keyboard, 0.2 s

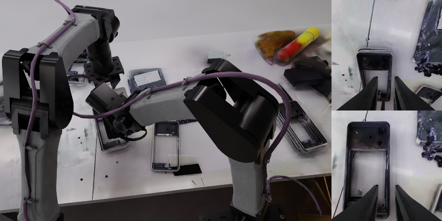R -126 648 425, -20 85 49, 94 2 35, 22. L -173 600 527, -2 100 2, 93 1 37, 21. Camera 706, 0 81 59, 100 0 0

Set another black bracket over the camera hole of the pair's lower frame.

R> d23 r5 s11 e3 x1 L> d22 f9 w2 q4
